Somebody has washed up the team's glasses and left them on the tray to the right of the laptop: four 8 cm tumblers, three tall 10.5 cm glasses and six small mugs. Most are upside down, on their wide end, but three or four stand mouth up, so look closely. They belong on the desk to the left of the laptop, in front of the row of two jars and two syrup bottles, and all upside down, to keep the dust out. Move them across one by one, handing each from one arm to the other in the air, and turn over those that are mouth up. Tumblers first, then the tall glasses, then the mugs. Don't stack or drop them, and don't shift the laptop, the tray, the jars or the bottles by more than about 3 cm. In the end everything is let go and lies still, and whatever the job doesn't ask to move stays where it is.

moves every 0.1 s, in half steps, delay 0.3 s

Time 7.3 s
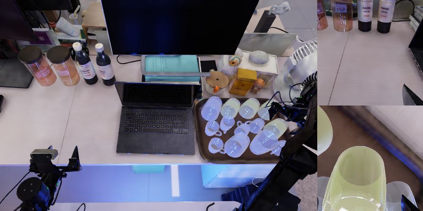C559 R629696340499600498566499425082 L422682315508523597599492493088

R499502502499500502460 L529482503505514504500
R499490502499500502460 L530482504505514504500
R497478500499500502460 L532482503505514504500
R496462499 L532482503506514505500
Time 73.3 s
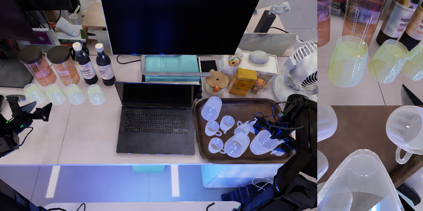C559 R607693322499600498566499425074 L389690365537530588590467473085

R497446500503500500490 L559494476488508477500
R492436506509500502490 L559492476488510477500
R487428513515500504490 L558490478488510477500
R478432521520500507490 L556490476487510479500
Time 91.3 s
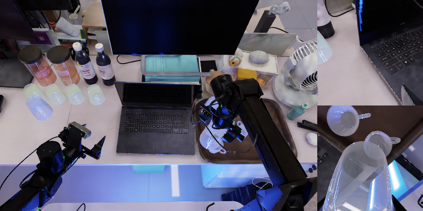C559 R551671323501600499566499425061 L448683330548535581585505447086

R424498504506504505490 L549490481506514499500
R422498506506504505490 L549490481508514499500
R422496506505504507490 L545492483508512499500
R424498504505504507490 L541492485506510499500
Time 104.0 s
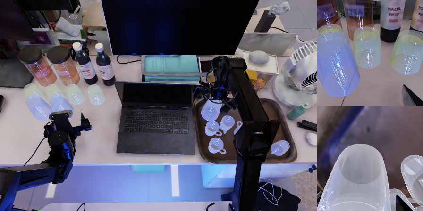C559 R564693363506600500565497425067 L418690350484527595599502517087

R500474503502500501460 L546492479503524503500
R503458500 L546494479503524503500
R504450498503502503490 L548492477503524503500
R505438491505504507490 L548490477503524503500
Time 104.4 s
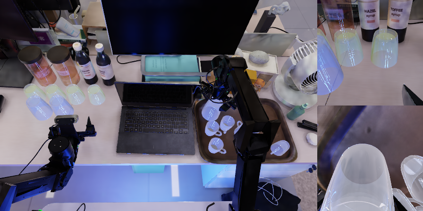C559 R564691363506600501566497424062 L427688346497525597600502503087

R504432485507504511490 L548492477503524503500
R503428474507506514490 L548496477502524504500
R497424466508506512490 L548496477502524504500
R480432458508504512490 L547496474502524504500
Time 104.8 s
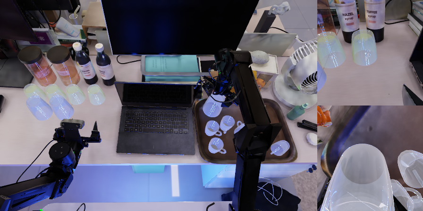C559 R564683363504600503565500424062 L435686342510523597599503489087

R472442453507504511490 L547496474502524504500
R453458453505502509490 L547496474502524504500
R444468458505502507490 L547496474503524503500
R437478463503502505490 L546496473503524503500
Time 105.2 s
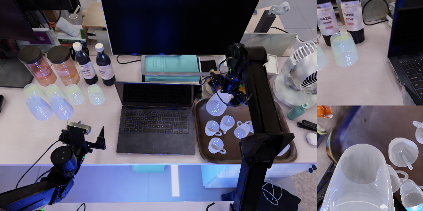C559 R564670356498600507563506422062 L443685337523522595597505475087

R435482469505504504490 L547494474503524503500
R432490472505504504490 L547492474503524503500
R432492475504504501490 L546496473502524504500
R433496478 L546496473502524504500
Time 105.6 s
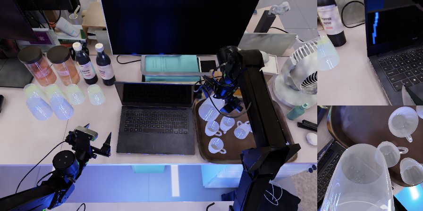C559 R553665347496600507563508423062 L451684333536521591592506462087

R434498479 L547498472502526504500
R434502479 L545496475503524503500
R433502481504504501490 L542494475505522504500
R433504481 L538494477503520503500
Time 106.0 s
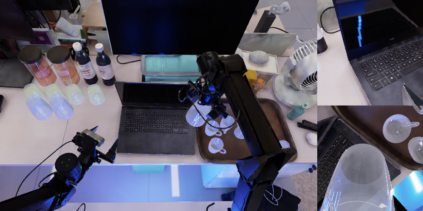C559 R540665342497600507563508423062 L459682328548520585586508449087

R433504481 L535494480503520503500
R433506481 L533494483503518503500
R433508483504504501490 L530492483504516501500
R433512483 L526494485502514501500
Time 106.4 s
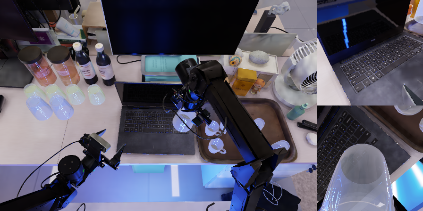C559 R527667337497600508563508423062 L466682323558520579579510439087

R433514483 L523494488502512501500
R432512482504504501490 L522494489502510501500
R433510483506504499490 L519496490503510500500
R439508486506504499490 L518496491503510500500
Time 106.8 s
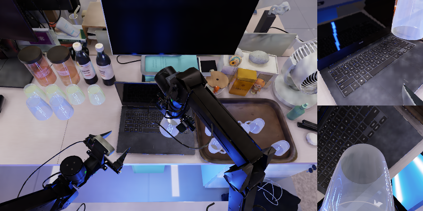C559 R514669332498600508563508423062 L471681320565520574573511433087

R448508488504504501490 L518494491503510500500
R456506490504504501490 L516492493504508501500
R461504494506504502490 L515494494504508501500
R467504496506504502490 L514496493502508501500
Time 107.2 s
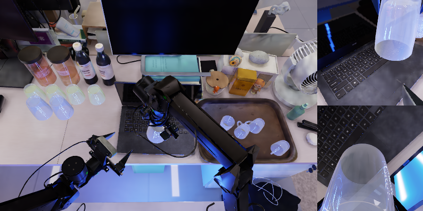C559 R502672328499600509564508423062 L473681319568520571570511430087

R471502497 L514494493503508500500
R477502499 L514494493503508500500
R480500499 L514494493503506500500
R483500502 L514494493503506500500
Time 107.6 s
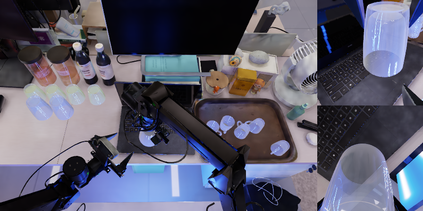C559 R495673325499599511563509423062 L475681318570519569568512428087

R484500500 L512494495503506500500
R484500500 L511494496502506501500
R484500500 L514494496502508501500
R484500500 L511496496502506501500
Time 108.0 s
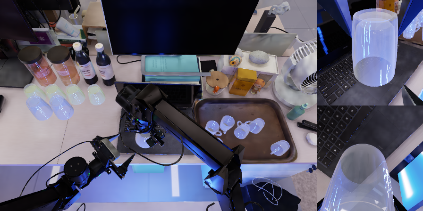C559 R492674324499599511563509423062 L477681316572519567566512426087

R486498498 L508498496
R489498501 L504498498
R495496503
R499498504 L503498500
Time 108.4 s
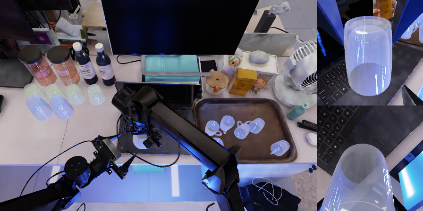C559 R490675323499599511563510423062 L478680316573519565564513424087

R500496503 L504498498
R500496503 L504498498
R500498503
hold
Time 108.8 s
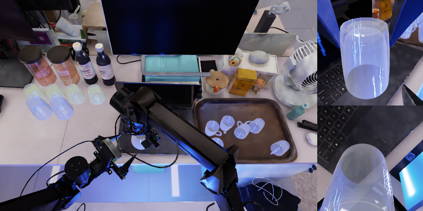C559 R489675323499599512563510423062 L478680316573519565564513424087

hold
hold
L515500513500500497500
L532502524
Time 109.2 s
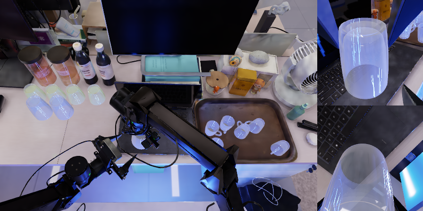C559 R489675323499599512562510422062 L478680316574519565563513424087

L544502534498500496500
L546502541
L539504538
L533504532
L524502525
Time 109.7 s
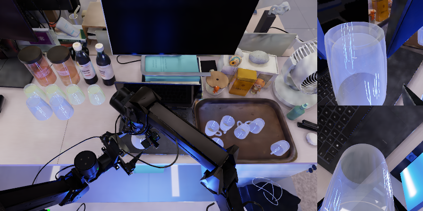C559 R489675323499599512562510422062 L485681320575520563562512422087

L517502517
L506500508500498497460
L500500503498498499460
L499498502498498499460
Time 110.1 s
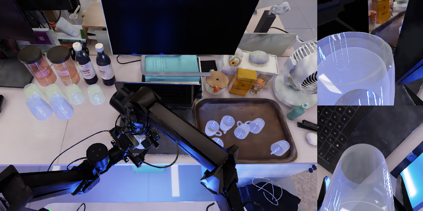C559 R489675323499599512562511422062 L492682326575519563562512422087

L500500500498498499460
L500500500498498499460
L500500500498498499460
R499498502502498501522 L500500500
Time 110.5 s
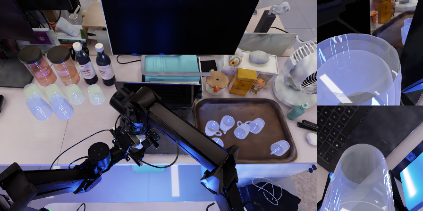C559 R489675323499599512562510422062 L492682327574519564563512423069

R499498502502500501522
R499496502502500501518
R503502497 L499492502
R502488494 L489488494
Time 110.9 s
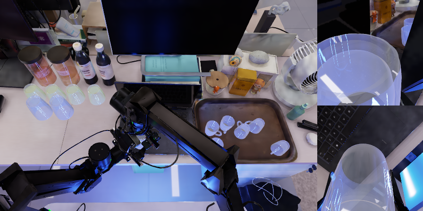C559 R489674323498599513562511423072 L492683327574520564563511423069

R502472491 L479486485
R516464490 L467484480503498497490
R529466487494498495500 L457488480501496498490
R550472493491500495500 L444494495500488497490
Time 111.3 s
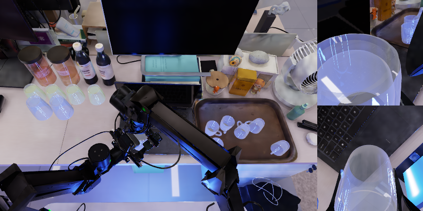C559 R488671324496599515562514423083 L491683325574521564563511423069

R565478497490500497500 L440498510498480499490
R575490497488500498500 L436500527497472497490
R575498495487498500500 L435500537497470497490
R572506498489496501500 L437502544497468497490
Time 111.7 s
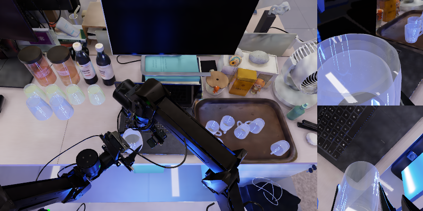C559 R493664323497599514561513422083 L482682323571519568567510427069

R570508501489496501500 L440502544498468496490
R570510501490496502482 L440502547498466496490
R568514499490496502482 L441502549500466497490
R568516499490496502490 L441498552500466497490
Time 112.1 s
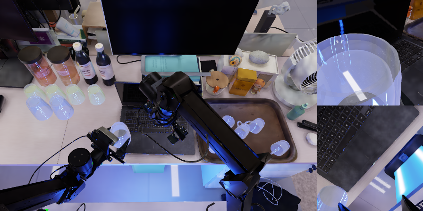C559 R509662324497600509560509420083 L470682330556520580581508441069

R568516499490496502500 L442496551501468496490
R569518498490496502500 L442496551501468496490
R568518497492496504500 L441498549500466497490
R567518498492496504500 L441496549501466496490
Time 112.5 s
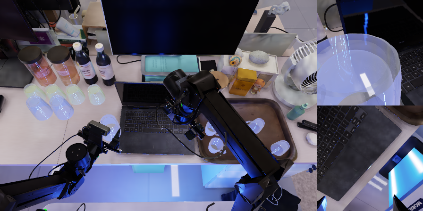C559 R523664324497600505559506420066 L459684338538522590591506459069

R567518498492498504500 L441498549499466494490
R567520498492498504500 L439502548498466496490
R568520497492496504500 L438502550500466497490
R567520498493496505500 L439508548498466499490
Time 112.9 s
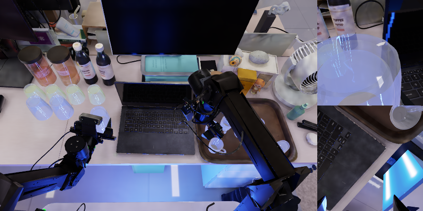C559 R538666325496600501558503419066 L449685347519523596598505479069

R566520495493496505500 L438508547498466499490
R565520497493496505500 L439508545500466497490
R565522497493496505500 L439512545498466496490
R565522497493496505500 L441522542498468496490
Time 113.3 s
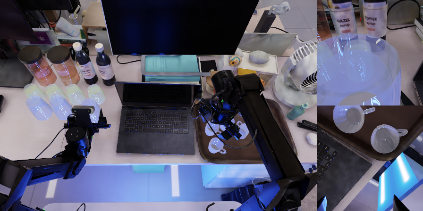C559 R552669325495600498557502418066 L438686357499523597600503500069

R565522494493496505500 L446528541500470497490
R565522494493496505500 L456536531500476500490
R565524497492498506500 L468536526503482500490
R565526497494498508500 L481534513504490498490
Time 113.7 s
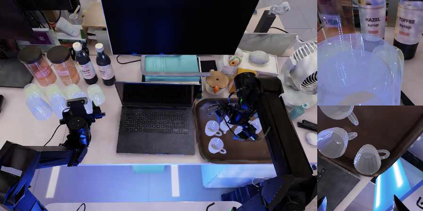C559 R566672325494600496557500418066 L428690365480525595598501520069

R565526497494496508500 L491530505504494498490
R564524496495496506500 L493518502
R564524496495496506500 L494512501
R565522497495498506500 L496502502503498500520
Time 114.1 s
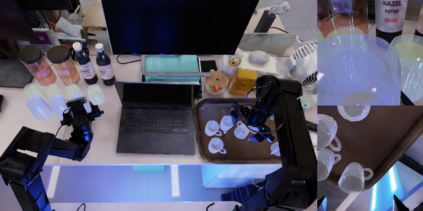C559 R580676324493600494556499417066 L423699369472526592596502529069

R567524498496498507500 L496500499502498501520
R566526495496498507500 L496500499499498502517
R566524495496498507500 L495508496
R566524495495496506500 L500502484495498503500
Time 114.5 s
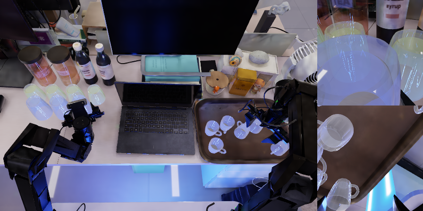C559 R594679324491599492555498416066 L423701369471524593596500530078

R565524494496496505500 L503494474
R560524493498498506500 L508480462
R555522494498498506500 L511474455
R544520495498498506500 L510474454
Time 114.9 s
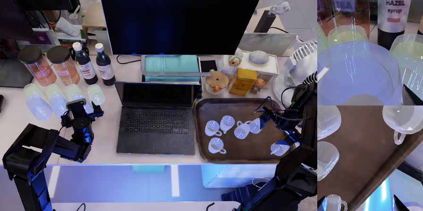C559 R608683324489599491554498416066 L423699368470523593595500531087

R535518495498498506500 L507480457
R518512497498498506500 L503494471
R514512496498498506500 L499506486
R514512496498498506500 L498510493
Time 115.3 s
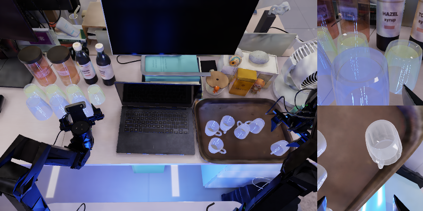C559 R619686323489599491554498416066 L425692361470522593595500530087

R515514494498498506500 L497510495
R514512493496498507500 L498508496
R511510496498498506500 L498508496
R508510496498498506500 L497506497
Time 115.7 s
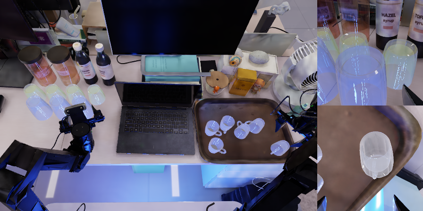C559 R624688323489599491554499416066 L426691359470523593595500530087

R507510495498498506500
R507510495498500506500
R508510494498500506500
R507510495498498506500
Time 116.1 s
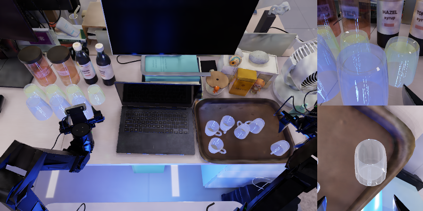C559 R627689323489599491554499416066 L426692358470524592595501531087

R502510494496498507500
R495508496496498507500
R491506495498500506500
R491506495
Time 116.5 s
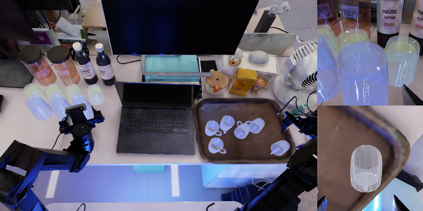C559 R630689322489599491554499416066 L426692358470524592595501531087

R493506496
R494504498
R494502498
R496502499
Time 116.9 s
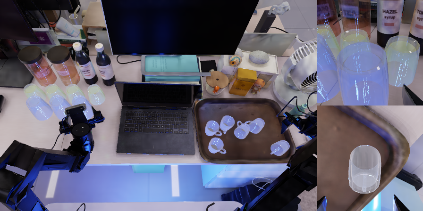C559 R630690322488599490554498416066 L426692358470524592595501531087

R496502499
hold
hold
hold
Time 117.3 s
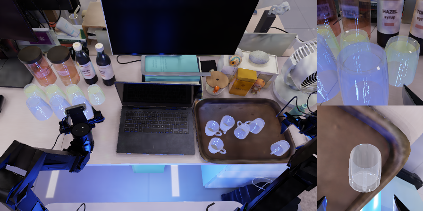C559 R629690322487599490554499416066 L426692358470524592595501531087

R501520496 L507498495500504500500
R502538491 L512496492500508500500
R504544495 L519494490497512500500
R504538501 L522494489496514502500
R503526503 L524494486497514503500
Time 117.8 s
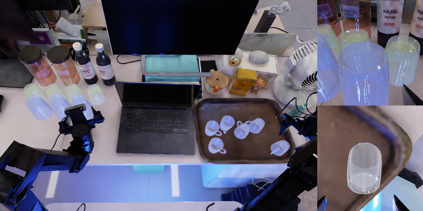C559 R629693321485598489554499416066 L426692358470524592595501530087

R502518504 L527496483497516503500
R503504505503498497460 L531492482497518503500
R503498505503498497460 L533492483496520505500
R502496504503500497460 L534492481496520505500
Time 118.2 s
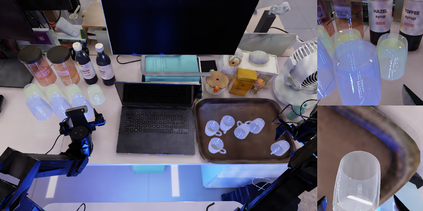C559 R628701319484598488554498416066 L429690355477525594597502523087

R502496504503500497460 L532494480496520505500
R502484504503500497460 L532494480496520505500
R502474504501500498460 L532494480496520505500
R497454503 L534494478496520505500
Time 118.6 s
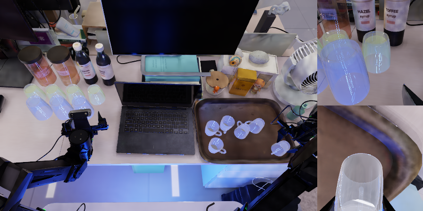C559 R628701320485598489554499416043 L435688351488526596599504512087

R489444501 L534494478496520505500
R467442499 L534496478496520505500
R450444500 L534496478496520505500
R435452506500498500490 L532496477496520505500
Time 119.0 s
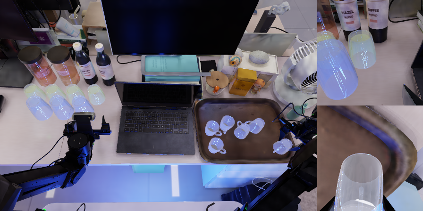C559 R629697320485598489554499416043 L440686347498528596600505500087

R428464505 L532494477497520503500
R425474503500500503490 L534494478497522503500
R427478504 L534494478498522506500
R427480504 L534496478498520506500
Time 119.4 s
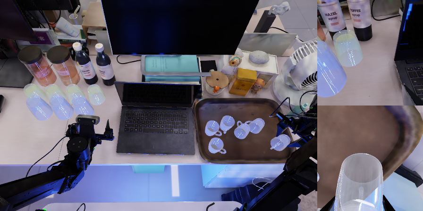C559 R620688321486598489556499417043 L446685343509529595599507488087

R424482504 L532496477496520505500
R424484504500502500490 L532496477497520503500
R425484505 L533494476497520503500
R425486505502502501490 L533496476498522506500
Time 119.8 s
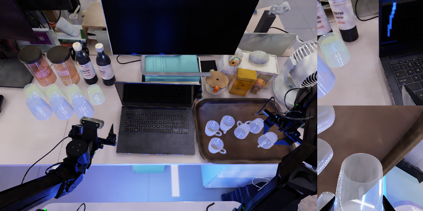C559 R606684322485598489558499418043 L451683339519531593597509477087

R425488505 L532494477498522506500
R424488504502502501490 L532494477496520505500
R424488504 L535492477497520503500
R425488505502502501490 L534490478499520504500
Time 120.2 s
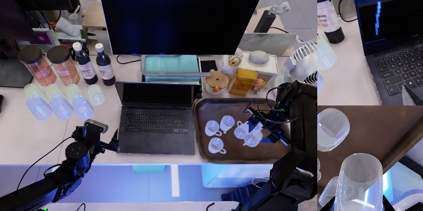C559 R591682323485598488559499419043 L457682335530532590593510465087

R425490505 L534490478499522504500
R425492503503502503490 L532490477500520503500
R425490503 L532490477499520502500
R425490505 L529490480499518502500
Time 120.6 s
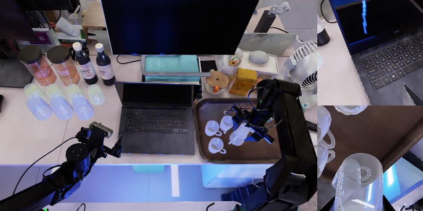C559 R577680323485598488560500420043 L462681330540535585588511454087

R425490505504502501490 L529490480497518503500
R425490505 L527490483499516504500
R424490504 L524490484500516503500
R424490504504504501490 L521492484499514502500
